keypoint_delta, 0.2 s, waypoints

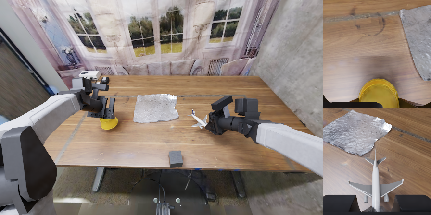R 219 501 342, -47 61 64, 82 3 57, 13. L -290 495 405, 10 81 58, 99 -1 -14, 68. Camera 572, -1 72 69, 100 1 0

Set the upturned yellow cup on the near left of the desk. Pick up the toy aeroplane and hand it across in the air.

R476482493476496472448494466 L507490475513496486549494513
